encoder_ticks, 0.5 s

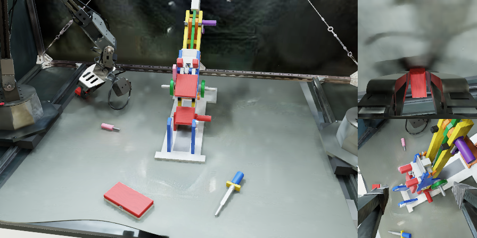R joints -48 -4 -4 41 74 -15, 219 -91 349, -16 72 -68, 75 -36 -56, 66. L joints 37 11 43 27 59 31, 201 346 13, 10 48 -87, -97 25 3, 21. Camera -745 -87 587, 82 11 -56, 13 -99 0
1498,2008,2003,2515,2888,1882,66,2466,2172,2540,2360,2714,2402,21

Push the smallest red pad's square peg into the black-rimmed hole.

1583,1782,2311,2648,2651,1487,66,2380,2144,2378,2346,2879,2216,0
